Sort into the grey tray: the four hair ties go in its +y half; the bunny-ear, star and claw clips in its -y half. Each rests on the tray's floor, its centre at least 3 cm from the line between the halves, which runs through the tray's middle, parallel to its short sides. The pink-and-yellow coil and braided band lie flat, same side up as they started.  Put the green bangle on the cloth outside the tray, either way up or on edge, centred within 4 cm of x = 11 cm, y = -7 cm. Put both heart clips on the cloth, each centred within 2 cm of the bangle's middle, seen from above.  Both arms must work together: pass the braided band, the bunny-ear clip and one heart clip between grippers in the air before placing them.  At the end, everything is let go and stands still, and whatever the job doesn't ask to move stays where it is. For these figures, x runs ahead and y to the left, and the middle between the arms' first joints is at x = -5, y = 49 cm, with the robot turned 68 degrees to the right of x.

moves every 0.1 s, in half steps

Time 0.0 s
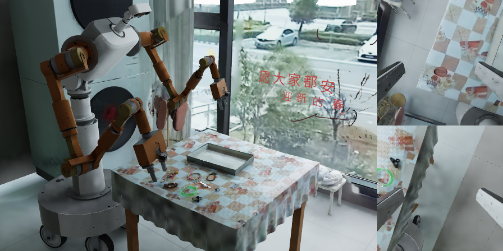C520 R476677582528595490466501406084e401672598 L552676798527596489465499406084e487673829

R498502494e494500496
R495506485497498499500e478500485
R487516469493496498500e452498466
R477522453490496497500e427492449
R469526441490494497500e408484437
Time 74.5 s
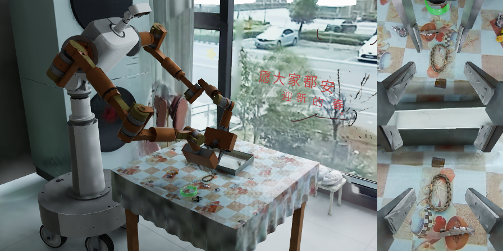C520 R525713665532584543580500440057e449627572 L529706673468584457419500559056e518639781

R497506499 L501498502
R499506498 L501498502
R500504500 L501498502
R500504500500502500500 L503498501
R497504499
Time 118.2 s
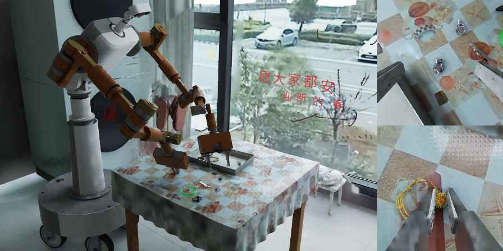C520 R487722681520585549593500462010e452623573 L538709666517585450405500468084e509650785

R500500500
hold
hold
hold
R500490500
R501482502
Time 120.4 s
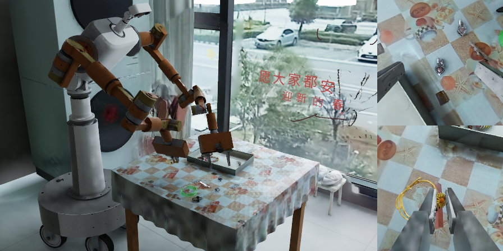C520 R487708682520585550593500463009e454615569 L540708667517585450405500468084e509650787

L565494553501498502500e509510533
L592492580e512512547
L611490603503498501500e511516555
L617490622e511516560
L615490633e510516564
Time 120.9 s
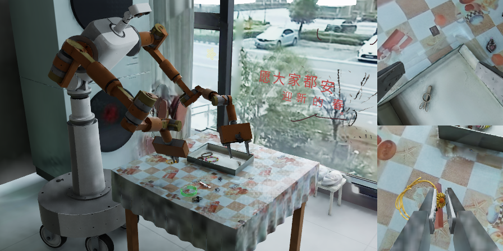C520 R487708682520585550593500463009e454615569 L568705693517585451406500467084e512654800

L608490638e508514565
L593492632e506510559
L575492618498500501500e503510550
L554494591e501508538
L530496555e500504523
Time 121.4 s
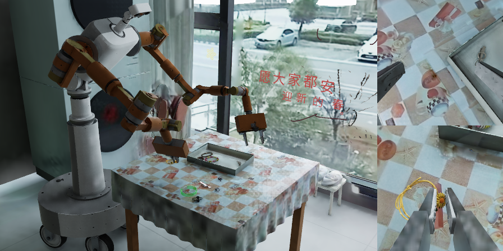C520 R487708682520585550593500463009e454615569 L589703722517585451406500467084e514656813

L511498519e500502511
hold
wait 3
R515500507501502497500e503506508
R559498528502506493500e513518531
R609494557500512487500e527534565
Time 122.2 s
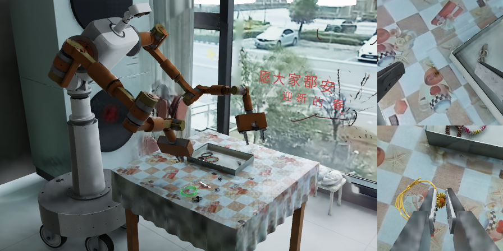C520 R497708685525584548591497459009e456618575 L590703725517585450406499467084e514656814

R646486584500520483500e536548596
R663478601503526484500e536556621
R663476606504532488500e530556638
R645480604504536494500e522552651
R615490597505536502500e510546655
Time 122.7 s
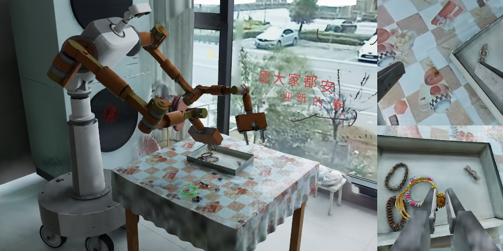C520 R536703708546579541577488437009e464631605 L590703725517585450406499467084e514656814

R578504589506536511500e500536651
R542520576505534515500e492526639
R513526566504526518500e486518617
R495526551502518516500e487510589
R490518531501510510500e491502554
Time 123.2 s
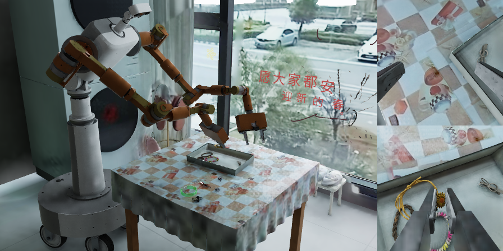C520 R547708727545584530557500418009e462637639 L590703725517585450406499467084e514656814

R496506512e496500518
hold
hold
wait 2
R501512502
R499524503
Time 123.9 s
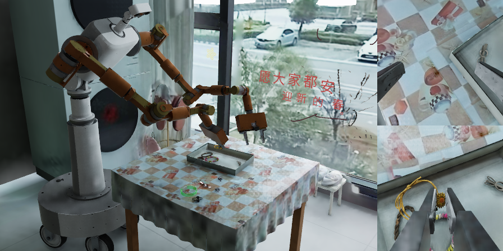C520 R547710728544585530555501417009e461638641 L590703725517585450406499467084e514656814

R498528501
R501526502
R500526500
R498526501
R499522503
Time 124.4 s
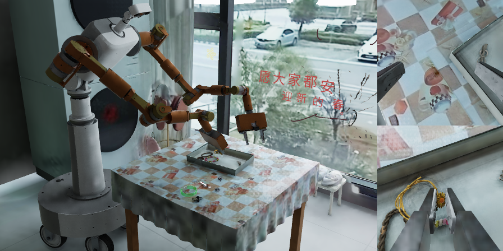C520 R547717728544585530555501417009e460639644 L590703725517585450406499467084e514656814

R501518502
R500514500
R500510500
R500508500
R500506500
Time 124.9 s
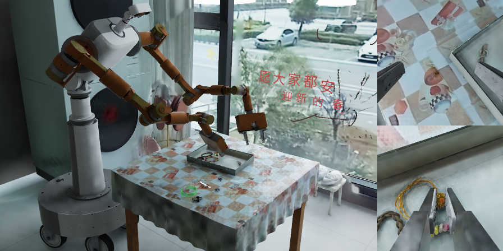C520 R547721728544585530555501417009e459639645 L590703725517585450406499467084e514656814

R501502502500500500518
R500500500500500500517
hold
hold
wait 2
R500490500
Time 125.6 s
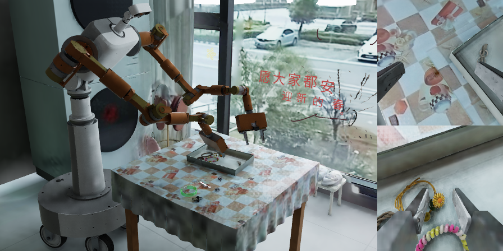C520 R547720728544585530556501417025e459639645 L590703725517585450406499467084e514656814

R499480503
R500476500
R502474499
R502474499
R500474500
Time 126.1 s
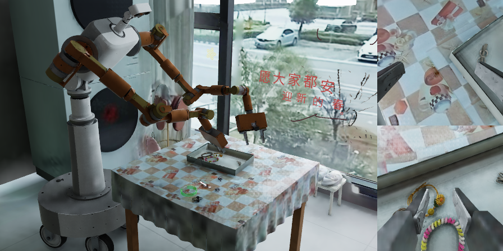C520 R546715728544585530556501417025e460639643 L590703725517585450406499467084e514656814

R499474498
R502472499
R502474499500500500507
R500474500500500500507
R500486500
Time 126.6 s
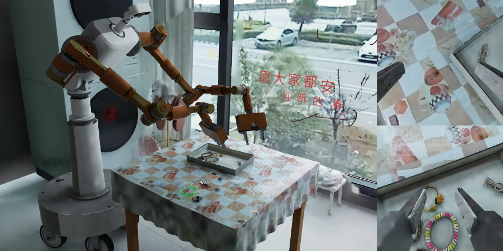C520 R547707729544585530556501417032e461637641 L590703725517585450406499467084e514656814

hold
hold
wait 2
R497500499500502500500e496504501
R488502496501508502500e487518500
R480506490504516505500e473536501
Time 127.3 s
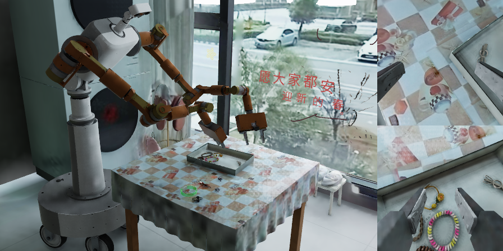C520 R545707728544585529552502414032e459640641 L590703725517585450406499467084e514656814

R476508479506524504500e458550500
R475508458506532504500e444562498
R477510430504542505500e434568500
R479512399504552505500e425570499
R477514370501560504500e418568497
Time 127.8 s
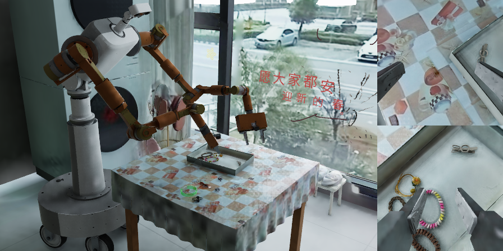C520 R540708709550586513514507401032e443656641 L590703725517585450406499467084e514656814

R471516340499566503500e414564496
R463518322496568501500e412558497
R449518314494568500500e416550498
R439516322492564501500e422540496
R437512346492556501500e435530497
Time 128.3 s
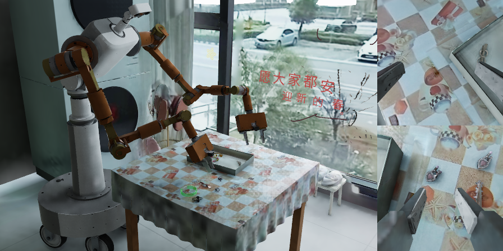C520 R528712661547585477453502412032e422669640 L590703725517585450406499467084e514656814

R446506383494542500500e451522498
R465504432496524499500e470512498
R488502477498508501500e489504500
hold
hold
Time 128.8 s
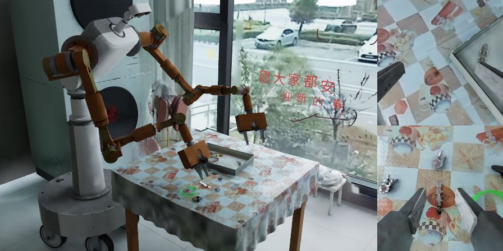C520 R522713648542585467439499421032e416672640 L590703725517585450406499467084e514656814

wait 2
R502508499
R502518499
R502522499
R501520497
R501520497
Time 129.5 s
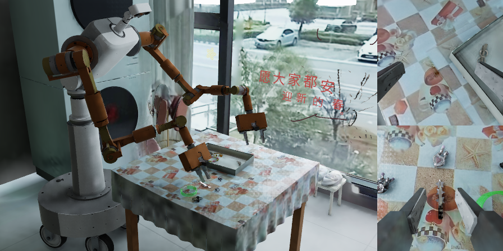C520 R522717648542585468440500420032e416672640 L590703725517585450406499467084e514656814

R502520499
R500518500
R500518500
R500516500
R500512500
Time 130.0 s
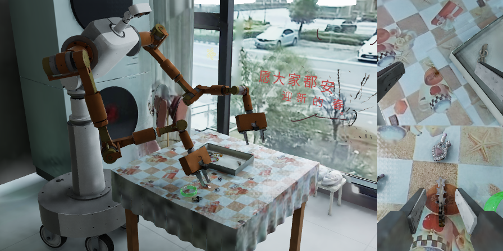C520 R523721648542585468440500420032e415672639 L590703725517585450406499467084e514656814

R500508500
R500506500
R500506500
R497506499
R498502501500500500495
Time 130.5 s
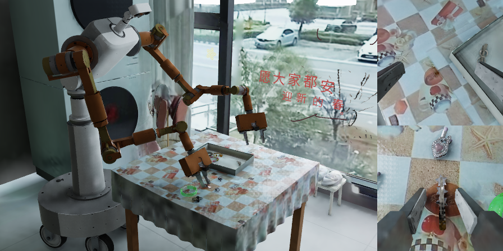C520 R523723648542585468440500420030e415673639 L590703725517585450406499467084e514656814

R500500500500500500495
R499502498500500500495
R500502500500500500495
R500500500500500500495
R499500498500500500495
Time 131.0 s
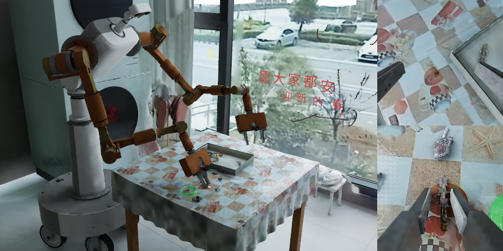C520 R523723648543585468440500420020e415673639 L590703725517585450406499467084e514656814

R500500500500500500495
R500500500500500500495
R498500501500502500495
R500500500500502500495
R500502500500500500495
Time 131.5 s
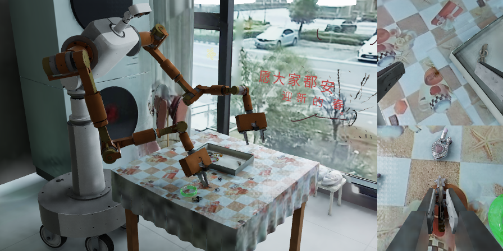C520 R523723648542585468439500421011e415673639 L590703725517585450406499467084e514656814

R500500500500500500495
R500500500500500500495
R500500500500500500495
R499500498500500500495
R498492501500500500508
R500482500
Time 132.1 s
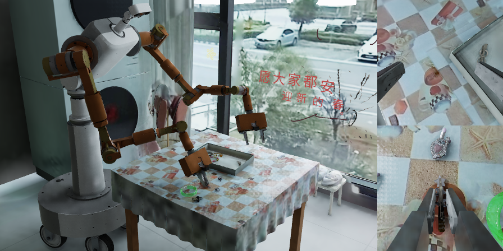C520 R523723648542585468439500421010e415673639 L590703725517585450406499467084e514656814

R500478500
R500478500
R500478500
R500476500
R502476499
